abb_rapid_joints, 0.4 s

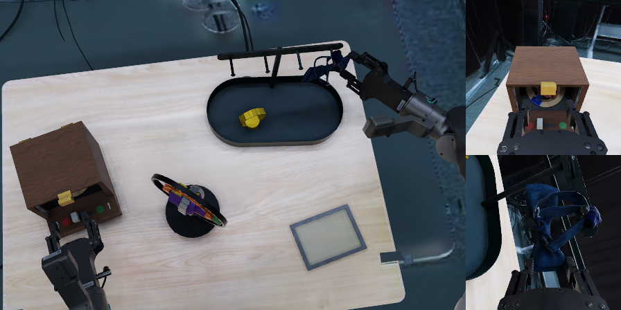R joints 52 40 -97 -29 -4 -55 -33, 594 -309 113, 76 65 -11, 33 -24 91, 43. L joints 35 46 32 -127 -25 -10 60, 332 266 157, 94 23 -26, 24 -97 0, 48. Camera 120 -1 1121, 30 -4 -95, -13 -99 0
T_ROB_R: MoveAbsJ [52.2,40.1,-97.4,-28.7,-3.6,-55.0,-33.0], vmax, fine, tool0;
T_ROB_R: g_MoveTo 43.5;
T_ROB_L: MoveAbsJ [35.0,46.4,31.6,-127.4,-25.3,-10.4,60.1], vmax, fine, tool0;
T_ROB_L: g_MoveTo 48.3;

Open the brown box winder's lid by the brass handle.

T_ROB_R: MoveAbsJ [52.3,40.7,-97.4,-30.1,-3.0,-54.0,-32.3], vmax, fine, tool0;
T_ROB_R: g_MoveTo 71.3;
T_ROB_L: g_MoveTo 48.4;
